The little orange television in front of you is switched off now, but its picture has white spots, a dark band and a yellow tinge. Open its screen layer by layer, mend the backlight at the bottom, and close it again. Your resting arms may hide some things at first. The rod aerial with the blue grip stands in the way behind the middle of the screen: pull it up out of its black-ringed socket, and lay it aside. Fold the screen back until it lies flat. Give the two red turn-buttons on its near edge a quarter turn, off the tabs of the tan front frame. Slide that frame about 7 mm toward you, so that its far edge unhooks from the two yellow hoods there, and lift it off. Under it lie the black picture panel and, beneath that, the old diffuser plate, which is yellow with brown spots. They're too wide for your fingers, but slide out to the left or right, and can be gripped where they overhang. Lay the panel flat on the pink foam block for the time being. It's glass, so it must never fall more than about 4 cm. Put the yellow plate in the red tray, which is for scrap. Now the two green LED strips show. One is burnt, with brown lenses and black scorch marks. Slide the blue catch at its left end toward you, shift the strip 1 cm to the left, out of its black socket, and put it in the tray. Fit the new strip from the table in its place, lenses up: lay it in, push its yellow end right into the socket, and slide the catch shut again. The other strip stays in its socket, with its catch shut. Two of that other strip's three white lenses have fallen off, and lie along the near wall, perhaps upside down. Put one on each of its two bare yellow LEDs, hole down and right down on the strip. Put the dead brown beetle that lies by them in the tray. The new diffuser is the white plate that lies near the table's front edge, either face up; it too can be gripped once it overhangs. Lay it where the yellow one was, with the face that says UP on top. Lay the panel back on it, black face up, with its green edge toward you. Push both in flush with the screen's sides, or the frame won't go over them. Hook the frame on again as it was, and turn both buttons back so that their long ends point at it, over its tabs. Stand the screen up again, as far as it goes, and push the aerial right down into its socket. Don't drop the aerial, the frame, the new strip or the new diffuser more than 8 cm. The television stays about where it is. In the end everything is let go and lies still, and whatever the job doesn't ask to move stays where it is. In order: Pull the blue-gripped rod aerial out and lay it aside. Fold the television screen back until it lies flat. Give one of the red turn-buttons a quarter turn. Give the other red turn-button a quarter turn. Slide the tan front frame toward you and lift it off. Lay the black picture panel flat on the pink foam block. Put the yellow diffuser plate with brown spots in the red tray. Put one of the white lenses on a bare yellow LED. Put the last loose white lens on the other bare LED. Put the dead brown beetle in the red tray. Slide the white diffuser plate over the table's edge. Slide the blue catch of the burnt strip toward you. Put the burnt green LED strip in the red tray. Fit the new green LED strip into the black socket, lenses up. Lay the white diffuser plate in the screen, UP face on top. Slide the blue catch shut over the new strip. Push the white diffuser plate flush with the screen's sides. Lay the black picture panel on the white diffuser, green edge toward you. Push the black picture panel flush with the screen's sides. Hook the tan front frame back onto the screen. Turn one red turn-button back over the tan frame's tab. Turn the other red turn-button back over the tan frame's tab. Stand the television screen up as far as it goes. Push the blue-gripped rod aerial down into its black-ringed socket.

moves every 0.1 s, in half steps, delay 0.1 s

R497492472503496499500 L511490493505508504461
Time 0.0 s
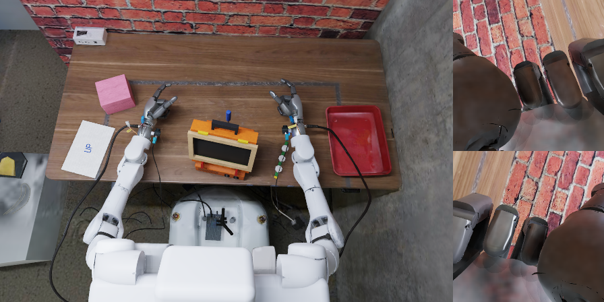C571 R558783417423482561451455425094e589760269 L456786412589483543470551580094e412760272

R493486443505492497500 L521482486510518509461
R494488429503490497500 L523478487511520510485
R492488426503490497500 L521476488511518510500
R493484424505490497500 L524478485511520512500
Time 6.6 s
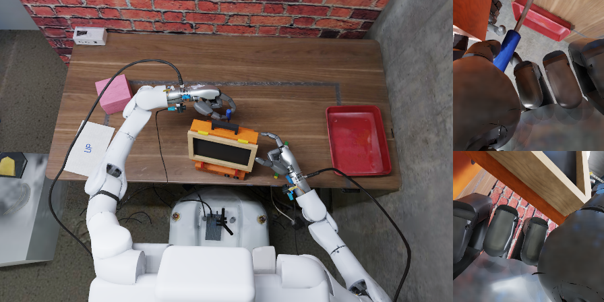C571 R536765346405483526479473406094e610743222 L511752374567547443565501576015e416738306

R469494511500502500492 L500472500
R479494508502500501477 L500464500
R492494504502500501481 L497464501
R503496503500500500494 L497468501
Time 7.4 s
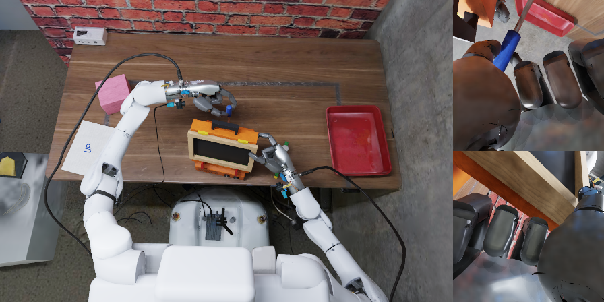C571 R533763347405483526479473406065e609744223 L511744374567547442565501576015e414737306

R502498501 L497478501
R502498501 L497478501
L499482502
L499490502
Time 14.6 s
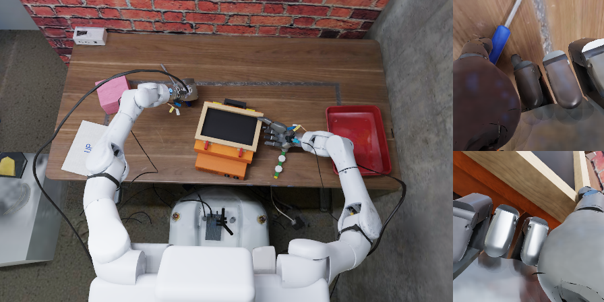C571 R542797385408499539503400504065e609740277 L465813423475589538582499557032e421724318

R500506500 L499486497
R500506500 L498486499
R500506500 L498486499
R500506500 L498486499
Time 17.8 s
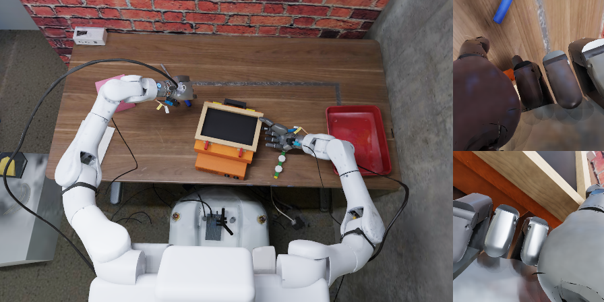C571 R545797382408500538501400501082e611739273 L467781402487595528585496553038e402720309

R528494497 L500476462495502496500
R532494493 L507474446492504493500
R540494494 L508470435492506491500
R528494497 L500482460496502494500
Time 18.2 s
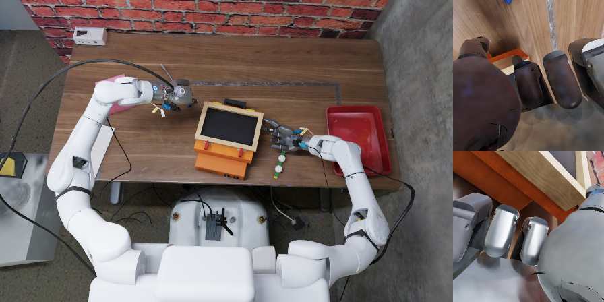C571 R550797381408500538501400501082e613737272 L468776393493597523586494551038e397720305

R530494493499502496478 L506492456493502496500
R538496487496502492478 L515494442490504492500
R545494485497502491491 L518494432490506491500
R528492492 L508500456496502494500
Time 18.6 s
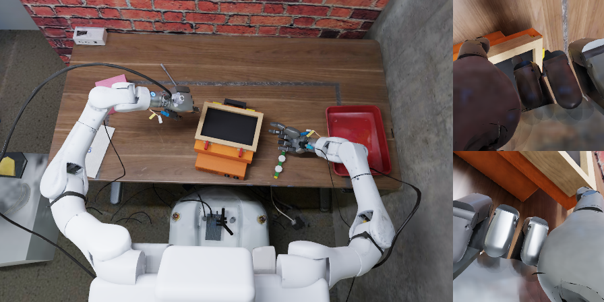C571 R556798379408504540496400502061e616735270 L471774383498598518587492549038e393720302

R526492490496502492500 L510506455496502494500
R531494483494504487500 L521508442492504491500
R539492483495504484500 L524512434490504491500
R525492487497502491500 L515510452491502495500
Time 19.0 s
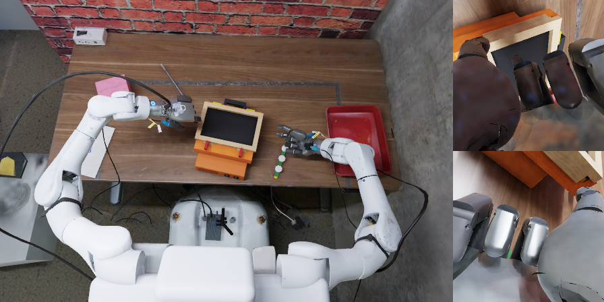C571 R563799376410514541488401506061e618732268 L475774373504599514588490547038e390722297

R508492494 L514508463493502496500
R501492498 L515508467496502494500
R498490499 L515510467496502494500
R497490501 L512506475
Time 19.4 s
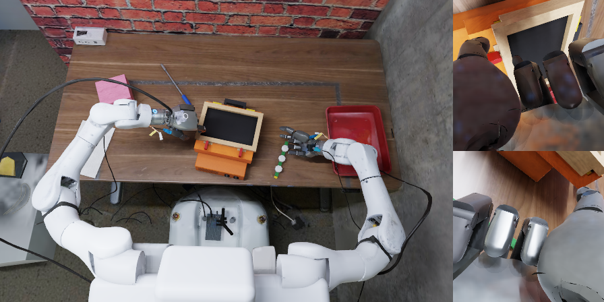C571 R566799375411517542484402508061e619730267 L478776365508599509588488546038e388723293

R497490503 L511504480497502497500
R497492503 L507502483
R497492501 L507502485
R497490501 L507502485499500497500
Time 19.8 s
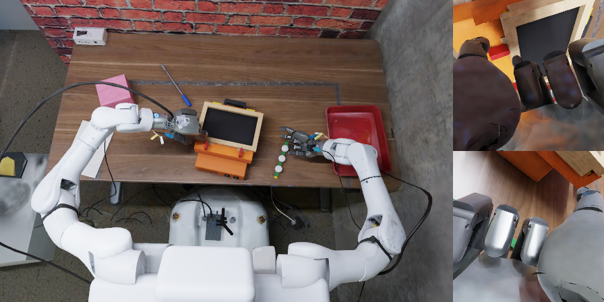C571 R566799375411517542485402508061e619730267 L480777361510599507588488545038e388724291

R497490503 L506502487
R499490504 L506502487497500497500
R499490504 L505500491
R499490504
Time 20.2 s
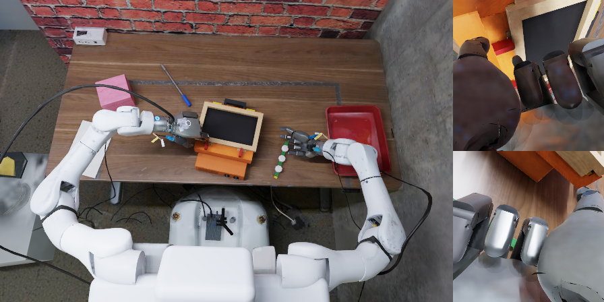C571 R566799375411517542484402508061e619730266 L481777359512599506588487545038e387725290

R499490504
R499490504
R499492504
R499494502
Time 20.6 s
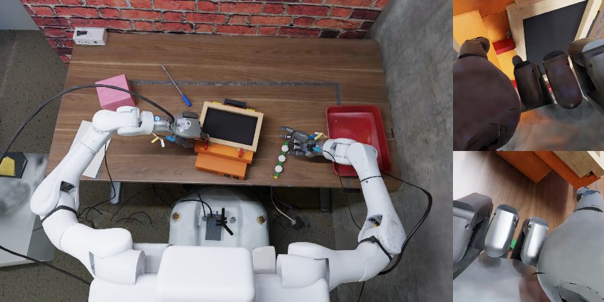C571 R565798375411517542485401508061e619730267 L481778358512599506588487546038e387725290

hold
hold
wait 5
L504504499
L509508499
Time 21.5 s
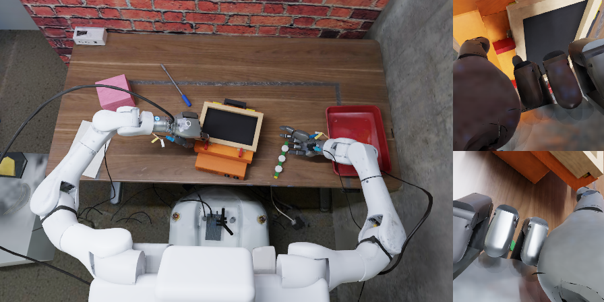C571 R565797375411517542485401507061e619730267 L482778358512599506588487546038e387725290

L511512497
L514512496502498501500
L514510496
L512510495
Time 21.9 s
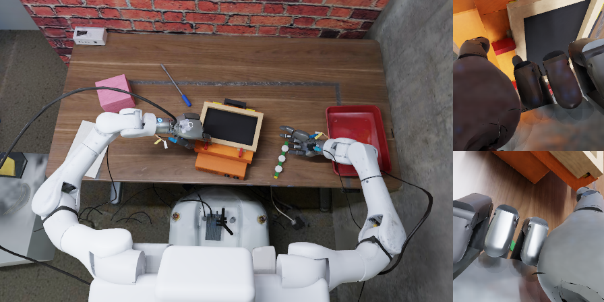C571 R565797375411517542485401507061e619730267 L484780358512599506588487546038e388726290

L511510499
L513510498
L514510496
L514512496500498500500
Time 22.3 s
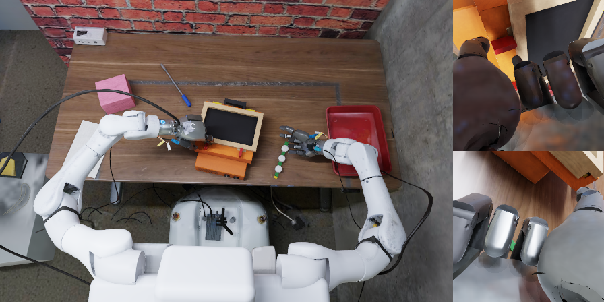C571 R565797375411517542485401507061e619730267 L486781358512599507587487547038e388728290

L514512496
L508508496
L504508499
L502512501
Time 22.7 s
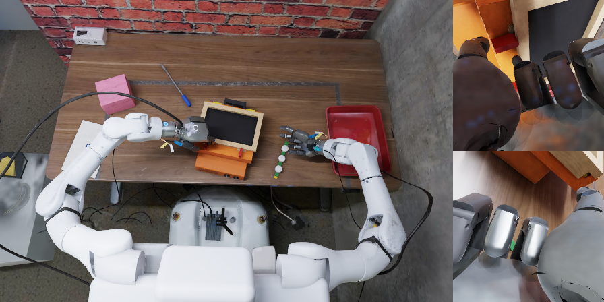C571 R565797375411517542485401507061e619730267 L487783357512599507587487547038e389729289

L503516499
L503512499
L502512501
L501514503
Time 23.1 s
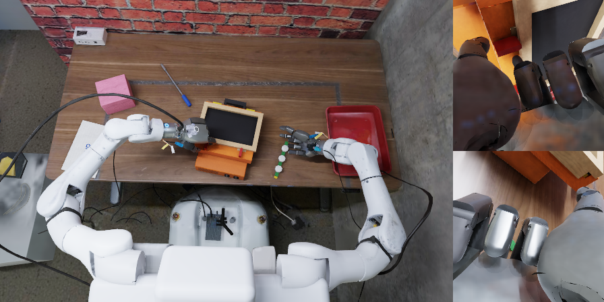C571 R565797375411517542485401507061e619730267 L488785357512599507587487547038e389730289

L499518502
L500512500
L497506503
L493502508
